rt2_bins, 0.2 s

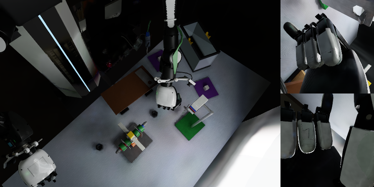R 326 -344 129, 0 10 -99, -100 4 1, 44, tips 39 102 69, 40 34 75, 23 74 8, 39 72 -5, 53 72 -17. L 415 249 39, -22 9 -97, 62 -76 -21, 30, tips 30 -100 72, 31 -45 74, 19 -74 9, 32 -73 -5, 47 -73 -20. Camera 541 -50 857, -27 23 -93, 65 76 0

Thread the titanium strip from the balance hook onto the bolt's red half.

0 128 128 128 128 128 128 120 128 128 128 128 128 128 128 128 128 128 128 128 128 128 128 138 122 130 151 112 132 158 128 128 128 128 128 128 128 128 128 128 128 128 128 128 128
